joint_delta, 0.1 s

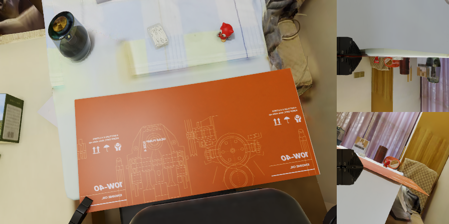R joints 66 -18 30 -87 -115 -51 87, -10 -265 3, 100 0 0, 0 -41 -91, 0. L joints 64 48 -12 -90 105 0 -75, 83 290 2, 79 -61 0, 0 0 100, 2. Camera 170 20 774, 20 -3 -98, -16 -99 0

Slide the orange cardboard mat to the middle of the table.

L497521534563515553450498
